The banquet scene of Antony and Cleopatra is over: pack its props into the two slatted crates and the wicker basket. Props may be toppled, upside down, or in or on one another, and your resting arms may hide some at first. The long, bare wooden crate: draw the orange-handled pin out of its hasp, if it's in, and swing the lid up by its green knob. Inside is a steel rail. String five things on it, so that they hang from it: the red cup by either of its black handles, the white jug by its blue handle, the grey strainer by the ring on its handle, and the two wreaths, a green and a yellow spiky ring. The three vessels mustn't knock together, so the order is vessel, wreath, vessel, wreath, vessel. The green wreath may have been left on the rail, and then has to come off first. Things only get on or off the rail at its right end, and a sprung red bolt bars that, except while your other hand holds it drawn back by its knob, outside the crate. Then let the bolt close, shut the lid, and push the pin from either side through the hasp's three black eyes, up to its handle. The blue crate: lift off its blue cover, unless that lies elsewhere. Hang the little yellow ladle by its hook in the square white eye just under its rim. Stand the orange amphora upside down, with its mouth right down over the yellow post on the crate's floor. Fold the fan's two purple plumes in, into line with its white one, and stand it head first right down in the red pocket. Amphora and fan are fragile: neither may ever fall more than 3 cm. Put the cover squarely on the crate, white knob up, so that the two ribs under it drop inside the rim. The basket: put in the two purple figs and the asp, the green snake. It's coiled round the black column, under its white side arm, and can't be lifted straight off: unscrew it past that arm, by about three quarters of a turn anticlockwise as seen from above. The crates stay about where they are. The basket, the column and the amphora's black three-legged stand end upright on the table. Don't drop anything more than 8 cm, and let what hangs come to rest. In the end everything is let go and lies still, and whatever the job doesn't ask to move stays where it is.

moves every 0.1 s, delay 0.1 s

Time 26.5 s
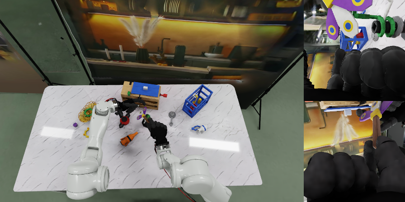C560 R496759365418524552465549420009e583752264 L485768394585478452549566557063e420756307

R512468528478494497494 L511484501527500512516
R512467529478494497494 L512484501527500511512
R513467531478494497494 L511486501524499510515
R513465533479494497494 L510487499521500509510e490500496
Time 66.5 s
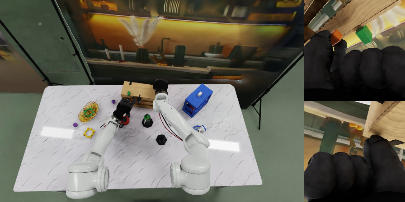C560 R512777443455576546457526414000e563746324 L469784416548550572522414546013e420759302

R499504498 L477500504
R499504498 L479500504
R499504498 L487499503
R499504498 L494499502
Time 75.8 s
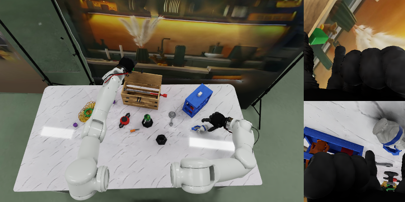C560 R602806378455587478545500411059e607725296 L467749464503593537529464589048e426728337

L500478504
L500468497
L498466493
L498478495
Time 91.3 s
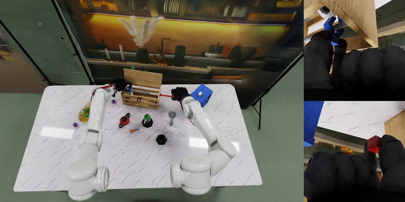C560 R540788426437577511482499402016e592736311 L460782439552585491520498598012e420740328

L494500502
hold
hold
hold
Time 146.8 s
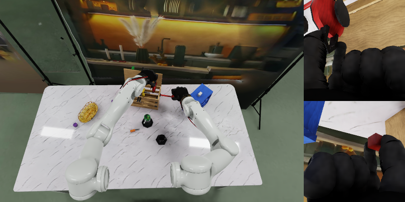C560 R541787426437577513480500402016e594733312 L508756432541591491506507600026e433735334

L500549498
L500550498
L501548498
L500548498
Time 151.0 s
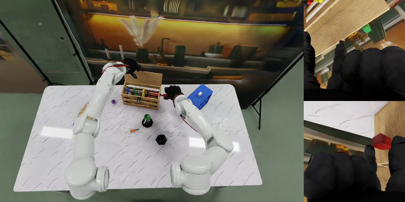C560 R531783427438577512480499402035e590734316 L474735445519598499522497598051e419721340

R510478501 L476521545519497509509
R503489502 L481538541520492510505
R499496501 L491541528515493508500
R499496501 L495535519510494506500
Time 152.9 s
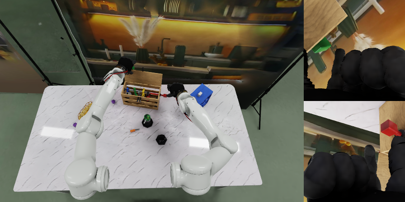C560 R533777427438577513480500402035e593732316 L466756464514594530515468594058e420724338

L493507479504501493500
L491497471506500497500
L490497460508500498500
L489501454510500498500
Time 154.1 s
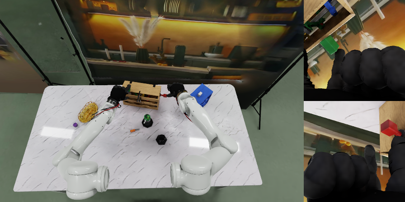C560 R533777427438577513480500402035e593732316 L457770422522587544513453587059e392745303

L496514488491499502500
L497511491493499502500
L496498486496500501500
L495486481
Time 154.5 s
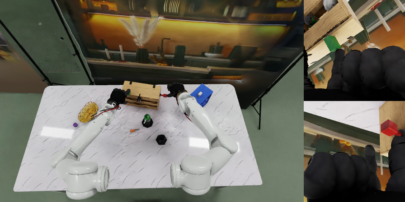C560 R533777427438577513480500402035e593732316 L456773417520592534514463592059e389743300

L494478479
L494477479
L496486487
L498496495
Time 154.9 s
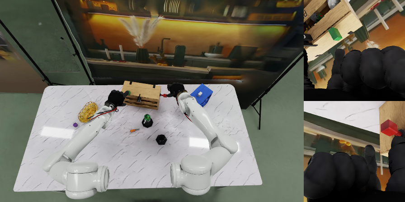C560 R533777427438577513480500402035e593732316 L455765409520592535514462591059e384741296

L498501499
L498501500
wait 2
L509502493501509503500
L519503486501519506500
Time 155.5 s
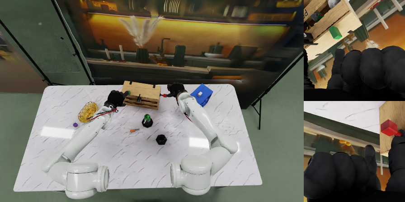C560 R533777427438577513480500402035e593732316 L456766408521592534519462590059e383739296

L525505483501524508496
L526504483502525509500
L527505482502526509495
L527504483502526508500
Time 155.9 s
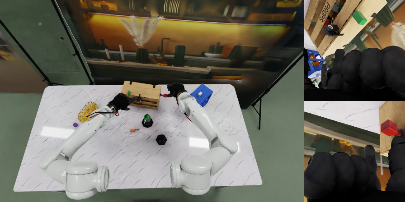C560 R533777427438577513480500402035e593732316 L468768400521594528555465576055e382736300

L528504483502526508500
L530504483502527509500
L530504483502527509494
L530503484502526508494
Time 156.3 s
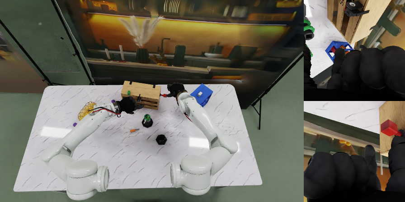C560 R533777427438577513480500402035e593732316 L479770392519596522584473547050e385733309

L531503483502526508500
L531503483502527508500
L529502484502525508495
L527502485502523507495
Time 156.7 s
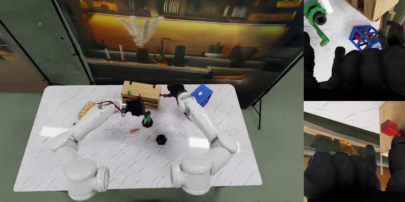C560 R533777427438577513480500402035e593732316 L491772385515597518598483512045e392731320

L516501492501513504500
L506500499500504502500e504492508
hold
hold
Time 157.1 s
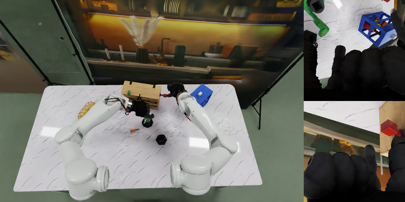C560 R533777427438577513480500402035e593732316 L495772383514598517599486500043e397728326

hold
hold
L501508501500503501500
L502516501500506502500
L505522501500508503500
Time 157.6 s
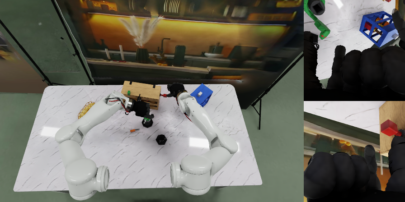C560 R533777427438577513480500402035e593732316 L495774383513598517599487497043e398727328

L505523502499508503500
L504519502499505502500
L502515502e507495506
L502508500e502495504
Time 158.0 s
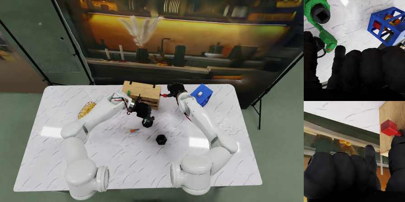C560 R533777427438577513480500402035e593732316 L497783384512598515599489489043e403726332

L500504500
L501500500500500500460
L501499499500500500460
L501499499500501500485
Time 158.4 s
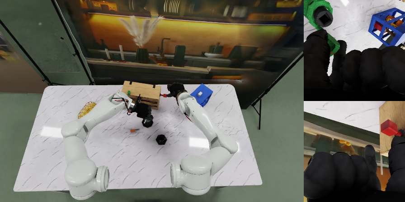C560 R533777427438577513480500402035e593732316 L497784384512598515599490489018e404725332

L501500499500501500485
L501500500500500500485
hold
hold
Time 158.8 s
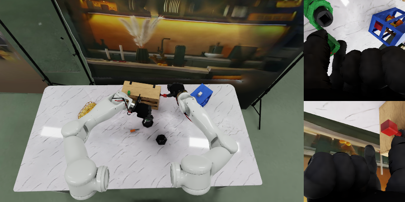C560 R533777427438577513480500402035e593732316 L497784384511598515599490488018e403725332

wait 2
L499498500500495498490
L498497501501491496490
L499498501501481497490
L502499501500472499490
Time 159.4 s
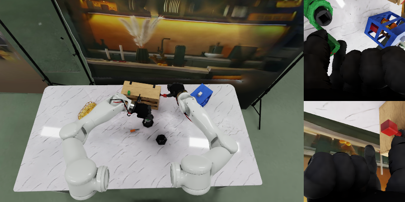C560 R533777427438577513480500402035e593732316 L497783385512598518599487499018e401728329

L504499498500470499490
L504499498500469499490
L504499498499469499490
L505499498499470499490
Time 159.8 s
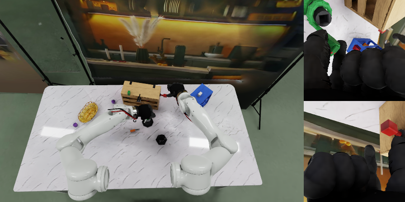C560 R533777427438577513480500402035e593732316 L498783387502598522587487548018e397739317

L506499499500470499490
L507499499500469499490
L506499500499469499490
L506499500499470499490
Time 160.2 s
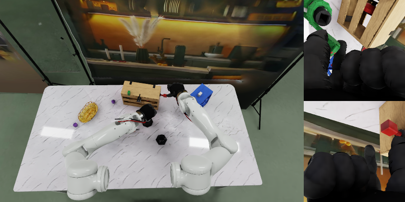C560 R533777427438577513480500402035e593732316 L499782388492597521555486582018e405748312

L506499501499470499490
L506501501499470499490
L505501501499470499490
L504502502499469499490
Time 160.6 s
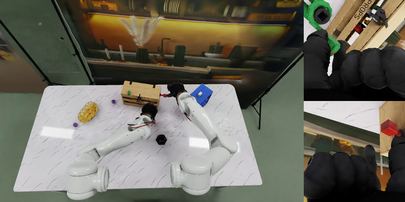C560 R533777427438577513480500402035e593732316 L499781390484597516513486598018e422754311

L504502502499469499490
L503502502499470500490
L503501502499477500490
L503501503499483500490
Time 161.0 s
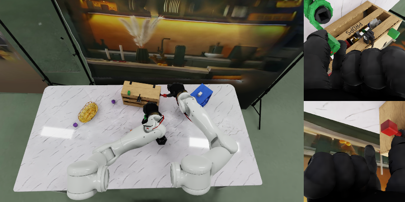C560 R533777427438577513480500402035e593732316 L500781391480598508472486595018e440755312

L500501503499491500490e521500495
Le509502493
L499502499
hold
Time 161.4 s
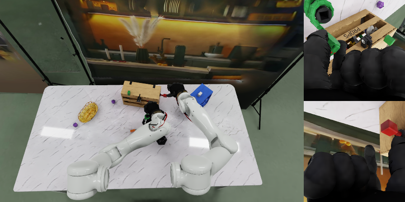C560 R533777427438577513480500402035e593732316 L500781392479598506465487593018e446754312

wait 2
R493498493500496495500 L499500500500500500521
R485495486501493490500 L499500500500500500521
R474490478502490484500 L501488499500500500515
R469488472502487479500 L502476499e512501494
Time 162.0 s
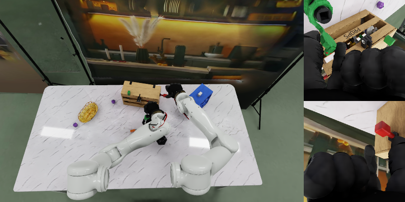C560 R529776423449585510487504401035e593730317 L500781391479598505465488593032e445755310

R467486472502486478500 L484464502506500493500e490511483
R470487474502487478500 L465464501510500485500
R472488476503487477500 L444487503513500481500
R473489476503486477500 L439507504513501478500
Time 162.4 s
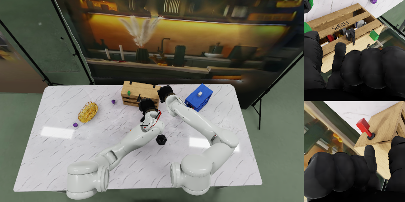C560 R518771412478597506507508401035e592726322 L489768393496598519464481591032e435758302

R473492475503487477500 L433521502510500480500e429509446
R472495473503488477500 L432521503510499482500e436500444
R465501467501489476505 L443518501508499486500
R461505463500491476505 L453512501506498491500
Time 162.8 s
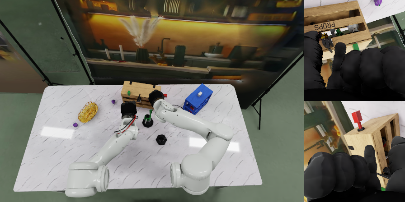C560 R509769401512599509524506403037e584724330 L466776394523592533460479589032e412761286

R464506467500492481500e462509521 L476505500503499496500
R471506474500494485500e467509514 L489502500
R485505486500497492500
R493504494
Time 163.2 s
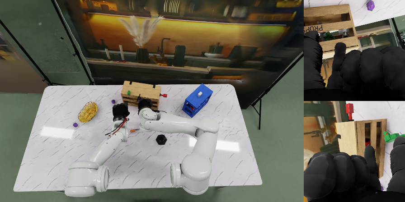C560 R499771391531594511532501405039e573726336 L460777394526590535458478588032e406759280

hold
hold
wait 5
R502507502497499502500
R504515504495498504500
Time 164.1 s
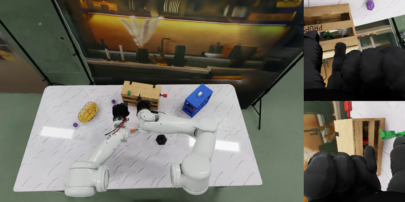C560 R497772391531595511534499406039e573727336 L460777394526590535458478588032e406759280

R508520507494498505500
R508523507494498505500
R507519505496500503500
R505515502
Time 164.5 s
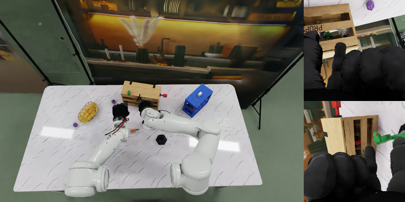C560 R500781393525597504537494407039e576727334 L460777394526590535458478588032e406759280

R501508500
R501503500
R500501500500500500460
R500500500500500500460
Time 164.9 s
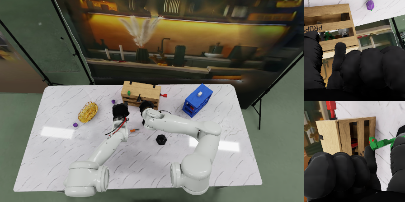C560 R500782393525597504537494407019e577728333 L460777394526590535458478588032e406759280

R501500500500500500484
R501500500500500500484
R501500500500500500484
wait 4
R496498499504500495490
R493496498507500489490
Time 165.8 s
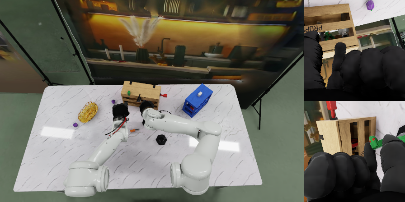C560 R501782394528596506536496407019e577728333 L460777394526590535458478588032e406759280

R489497498506486492490
R489498501503473496490
R497499502501470498490
R498499503501469499490
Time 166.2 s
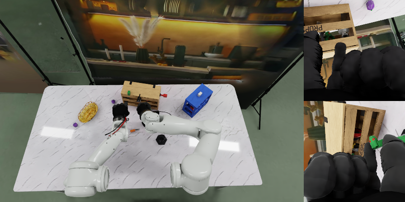C560 R496781394530593521563498422019e580724333 L460777394526590535458478588032e406759280

R499499502501468500490
R499499502500468499490
R499499503500469499490
R499498504500469499490e511486497
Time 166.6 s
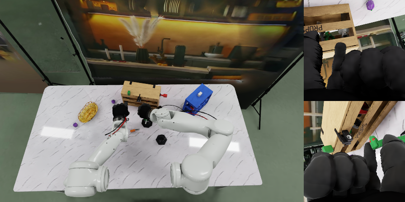C560 R494781393518593532590498455019e588717330 L460777394526590535458478588032e406759280

R499498503500469499490e505488500
R499499503500469500490
R499499503501469500490
R498499503501469499490
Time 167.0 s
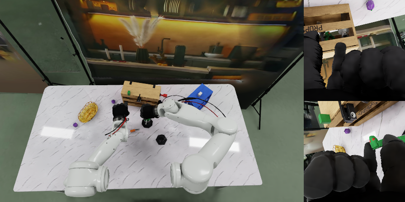C560 R492780393498593537600499508019e589711332 L460777394526590535458478588032e406759280

R497498503501469499490
R497498503501469499490
R498499503501476499490
R499500504501483499490
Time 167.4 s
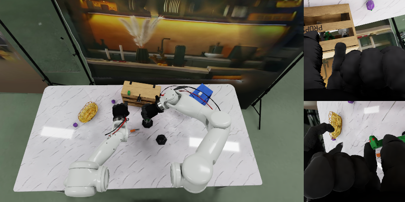C560 R491780392483593533587498549019e582708338 L460777394526590535458478588032e406759280

R499500503500491500490
R499500503
hold
hold
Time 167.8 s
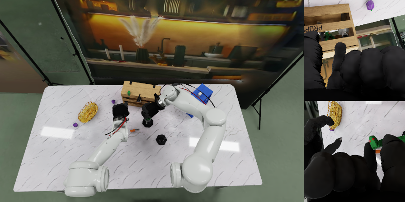C560 R491780392481593532583498555019e579709340 L460777394526590535458478588032e406759280

hold
Re502513495
Re503528490
Re502535487
Re499537486
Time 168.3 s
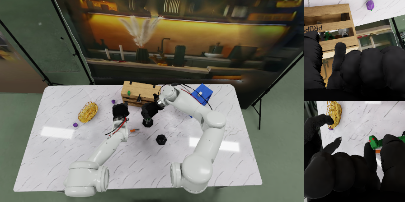C560 R490780393481593533583497556019e578715338 L460777394526590535458478588032e406759280

Re496539485
R502503498e492542483
R505504499e488544481
R506504500e484546480
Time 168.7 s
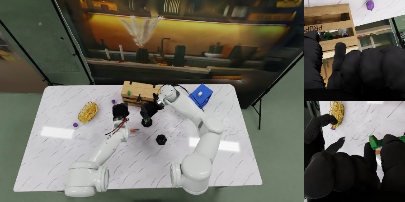C560 R489779392479592533582498557019e576725335 L460777394526590535458478588032e406759280

R507503501e483542481
R507503501499503499490
R508503502499504499490
R510504502499503498490e493519490
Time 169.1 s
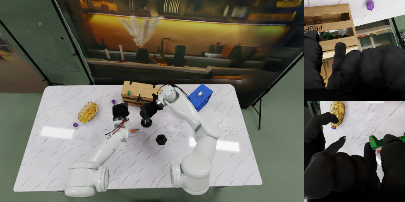C560 R488779392479592532582499557019e574731332 L460777394526590535458478588032e406759280

R511504503499503498490e493518490
R509504503499503499490
R512505503499503498490
R512505503499503498490
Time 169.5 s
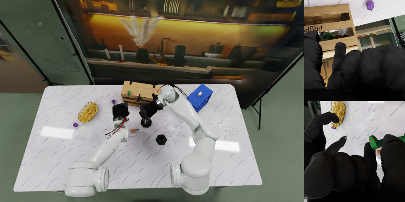C560 R488779391479592532582498558019e573734331 L460777394526590535458478588032e406759280

R509503505500503499490
R507500506
R505500504
R503500502
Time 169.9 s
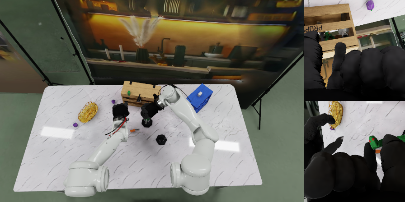C560 R490780392480593532583498556019e572735330 L460777394526590535458478588032e406759280

R502500501
hold
hold
hold
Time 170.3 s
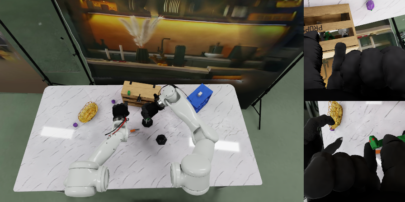C560 R490780392481593532583498556019e572736330 L460777394526590535458478588032e406759280

R500500501500500500520
R500500501500500500520
R500500500500500500517
hold
hold
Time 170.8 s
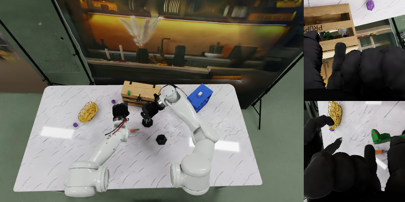C560 R490780392481593532583498555033e573735330 L460777394526590535458478588032e405759280

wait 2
R501488498 L504499499500507502500
R502476496 L507499499500514504500
R509475497498509505500 L507497501500520507500
R516481497496518509500e532500477 L508495502500525508500
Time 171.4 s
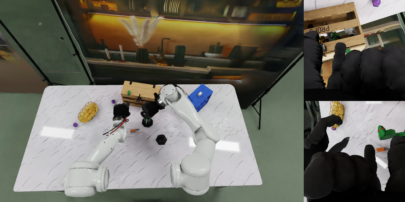C560 R491774391480593532584500554033e575735329 L462777393527591530472477593032e401757281

R521493495494523511500e534506467 L507493502501526509500
R522501494493523510500 L506494503501525509500
R520503493492523511500 L509495503500525509500
R520502495493523511500 L510494504500525509500
